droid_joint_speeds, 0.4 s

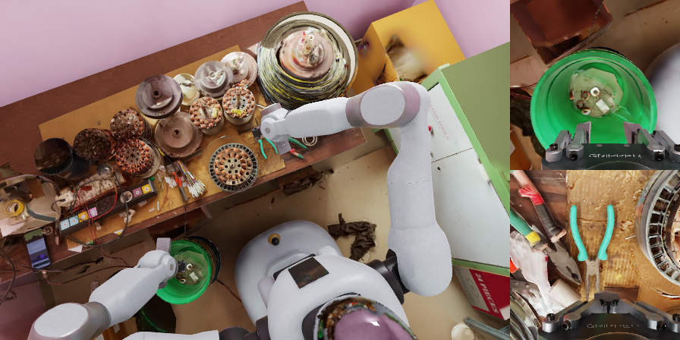R joints 38 74 -114 90 -15 9 -30, 535 -106 493, 26 8 -96, 0 100 9, 0. L joints -48 -34 149 -115 -110 24 -16, 228 379 417, -7 5 -100, -45 -90 -1, 40. Camera 231 59 1735, 14 -7 -99, -44 -90 0

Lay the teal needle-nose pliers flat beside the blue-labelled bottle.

[-0.10, 0.00, 0.07, -0.02, -0.09, -0.06, -0.18, 1.00, 0.00, -0.01, 0.01, 0.00, 0.00, 0.00, 0.00, 0.60]
